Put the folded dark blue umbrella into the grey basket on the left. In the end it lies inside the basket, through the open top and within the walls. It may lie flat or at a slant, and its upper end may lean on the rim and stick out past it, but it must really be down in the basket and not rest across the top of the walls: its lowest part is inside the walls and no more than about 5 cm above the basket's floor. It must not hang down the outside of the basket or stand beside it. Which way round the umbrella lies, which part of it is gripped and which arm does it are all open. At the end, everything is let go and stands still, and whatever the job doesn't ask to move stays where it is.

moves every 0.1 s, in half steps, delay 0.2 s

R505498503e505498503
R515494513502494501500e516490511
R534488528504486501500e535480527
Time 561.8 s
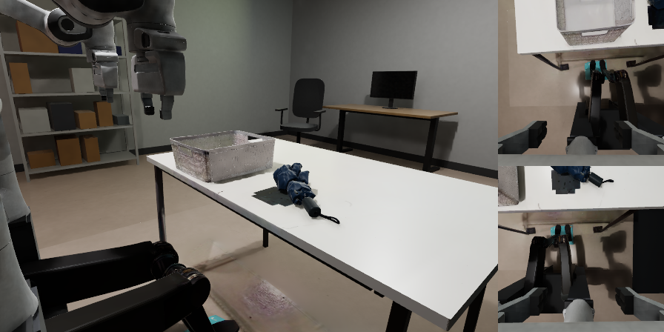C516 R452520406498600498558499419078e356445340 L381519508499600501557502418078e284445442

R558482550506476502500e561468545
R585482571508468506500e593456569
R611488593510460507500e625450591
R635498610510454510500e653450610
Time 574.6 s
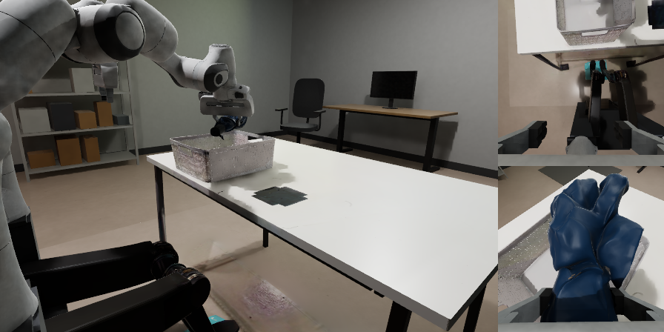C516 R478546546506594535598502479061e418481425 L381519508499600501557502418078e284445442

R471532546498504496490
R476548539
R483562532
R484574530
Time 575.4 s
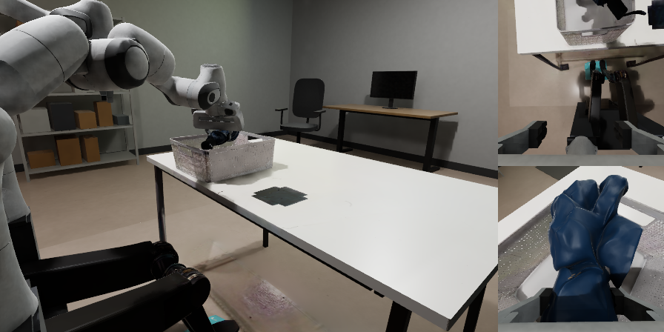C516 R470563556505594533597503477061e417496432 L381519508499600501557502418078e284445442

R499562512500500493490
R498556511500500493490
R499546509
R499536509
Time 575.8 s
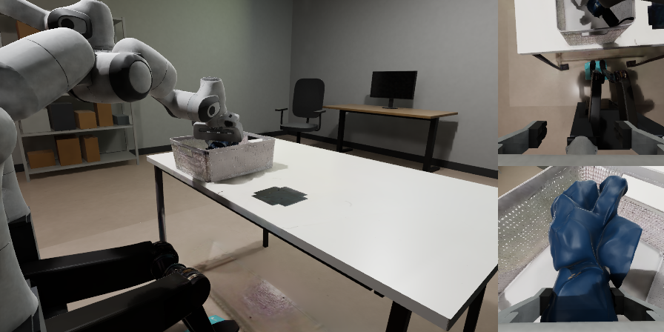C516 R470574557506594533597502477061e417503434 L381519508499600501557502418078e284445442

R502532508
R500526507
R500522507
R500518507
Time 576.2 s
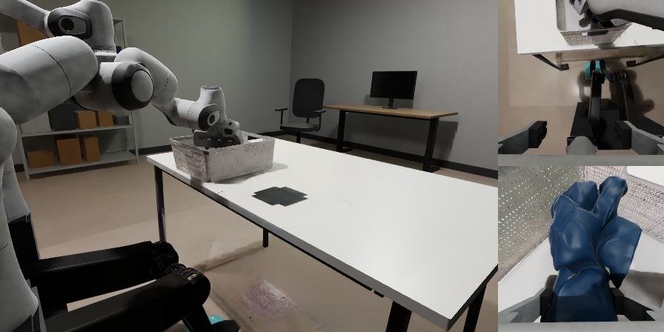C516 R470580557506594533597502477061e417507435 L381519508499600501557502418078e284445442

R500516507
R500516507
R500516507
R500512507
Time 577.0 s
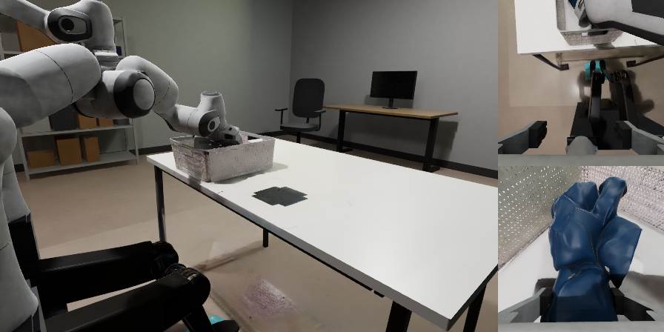C516 R470584557506594534597502477061e417511435 L381519508499600501557502418078e284445442

R498504503
R498504503
R499504502
hold
hold
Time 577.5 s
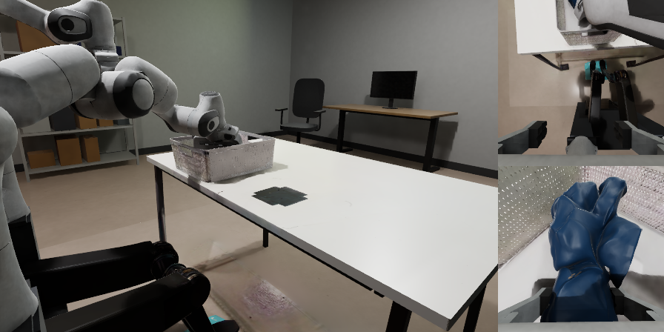C516 R470584558508594533597499477061e417511435 L381519508499600501557502418078e284445442

hold
R499500497501500503518
R499498497501500503518
R495456482501500503518
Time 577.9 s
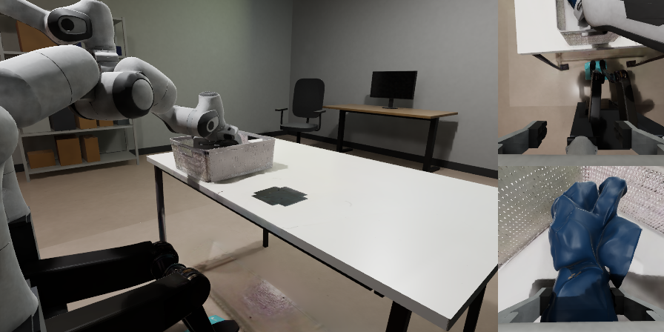C516 R470584558509594533597499477061e416511435 L381519508499600501557502418078e284445442

R494414467
R490370459
R486342454495500504500
R481330450494498505500
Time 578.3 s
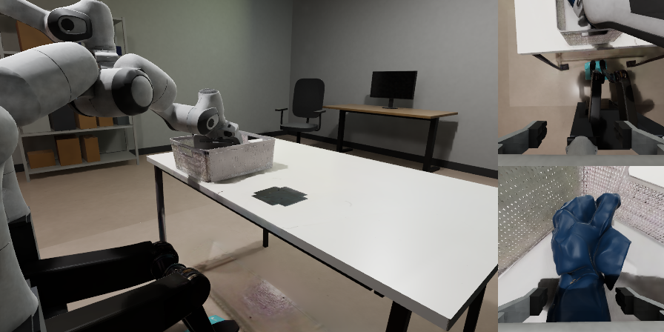C516 R471577559510593536597498477078e416505434 L381519508499600501557502418078e284445442

R477336448491498506500
R477394452491498506500
R478450458491498506500
R481498465491498506500
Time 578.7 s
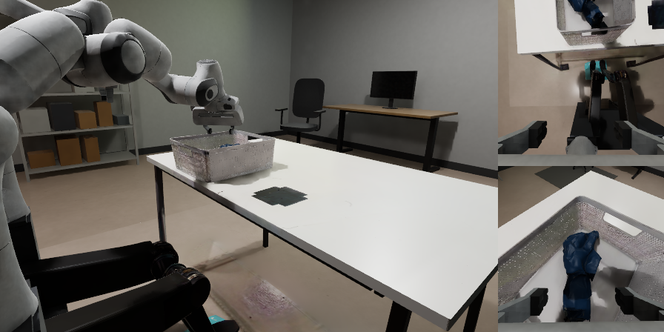C516 R471550556510592537597499476078e415490431 L381519508499600501557502418078e284445442

R483522471492498504500
R484522477492498504500
R486514481493498503500
R489506485
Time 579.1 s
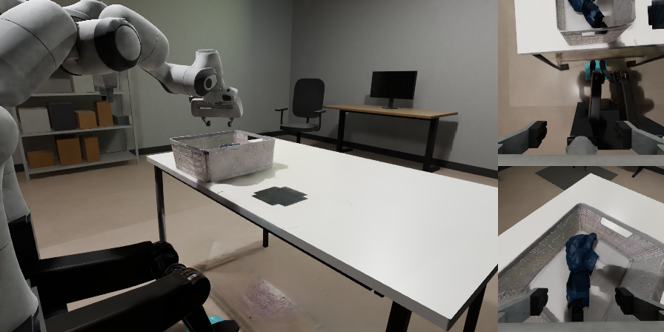C516 R470549554509593535597499476078e414485429 L381519508499600501557502418078e284445442

R490500486
R494496488
R497496491
R499498494
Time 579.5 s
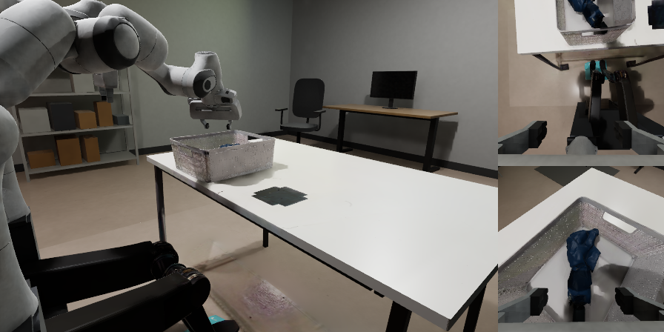C516 R468550553509594534597499476078e413484429 L381519508499600501557502418078e284445442

hold
hold
R501504503
R499502504
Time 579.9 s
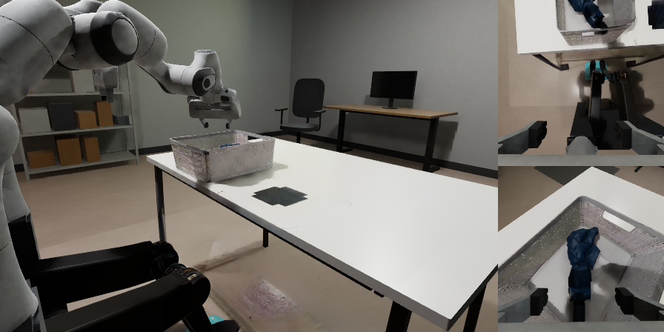C516 R468549551508594533597500476078e413483428 L381519508499600501557502418078e284445442

R501502506
R501502506
R501502506
R501502506
R501502506
R501502506
R501502506
R502502504
R502500504
R502500504
R502498504
hold
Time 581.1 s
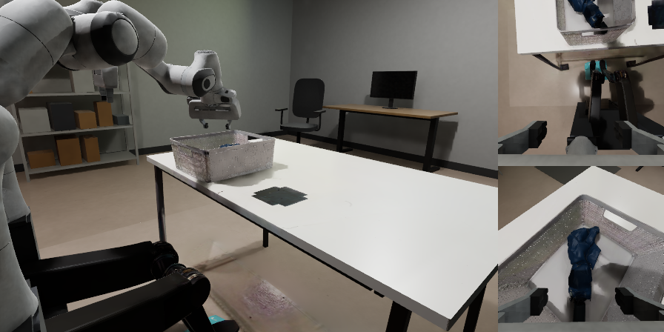C516 R468549551508594533597500477078e413483428 L381519508499600501557502418078e284445442

hold
hold
hold
hold
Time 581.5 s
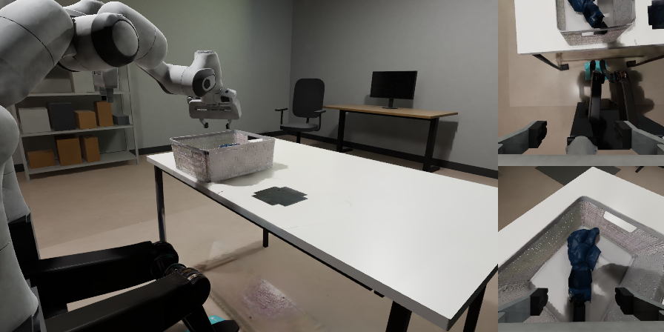C516 R468549552508594533597500477078e413483429 L381519508499600501557502418078e284445442

done
